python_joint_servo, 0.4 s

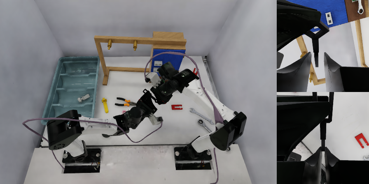R joints 34 83 84 -69 -14 -15, 223 -115 219, 17 40 -90, 79 -60 -12, 6. L joints -70 91 44 38 -33 99, 263 -57 229, 79 -59 -13, 4 26 -96, 26. Camera -167 10 942, 53 -2 -85, -2 -100 1
right.servo_j([0.592, 1.457, 1.471, -1.205, -0.250, -0.258])
right.gripper.move(0.006)
left.servo_j([-1.228, 1.592, 0.766, 0.661, -0.571, 1.722])
left.gripper.move(0.026)

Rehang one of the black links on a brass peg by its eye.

right.servo_j([0.592, 1.456, 1.471, -1.204, -0.248, -0.257])
right.gripper.move(0.000)
left.servo_j([-1.228, 1.592, 0.766, 0.663, -0.571, 1.724])
left.gripper.move(0.000)
